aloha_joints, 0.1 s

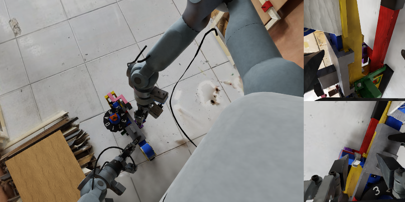R joints 17 50 -105 94 -40 26 -18, 314 -142 123, -15 30 -94, -11 94 31, 42. L joints 24 -61 79 -62 67 -10 -32, 291 -65 56, 3 -89 -45, 14 45 -88, 101. Camera 124 44 1181, 19 -26 -95, -80 -60 0
[0.420, -1.059, 1.381, -1.087, 1.174, -0.168, -0.566, 1.00, 0.299, 0.875, -1.829, 1.632, -0.703, 0.449, -0.321, 0.41]

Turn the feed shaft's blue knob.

[0.420, -1.059, 1.381, -1.087, 1.174, -0.168, -0.566, 1.00, 0.219, 0.753, -1.805, 1.630, -0.597, 0.345, -0.235, 0.42]
